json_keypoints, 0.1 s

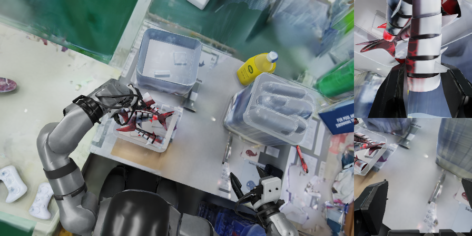R 167 -280 212, 74 33 -59, 37 -93 -5, 80. L 344 59 97, 17 -43 -89, 81 58 -12, 33. Camera 151 30 843, 21 -13 -97, 16 -97 16
{"right": {"points": [77.7, -319.0, 282.1, 148.3, -233.6, 214.2, 184.9, -326.3, 209.1]}, "left": {"points": [322.8, 109.9, 203.6, 365.4, 74.0, 94.0, 322.2, 43.2, 100.4]}}

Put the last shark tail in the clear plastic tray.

{"right": {"points": [77.7, -318.9, 282.2, 148.2, -233.4, 214.2, 184.9, -326.1, 209.1]}, "left": {"points": [326.5, 101.3, 207.5, 351.9, 53.7, 99.9, 334.9, 43.5, 102.3]}}
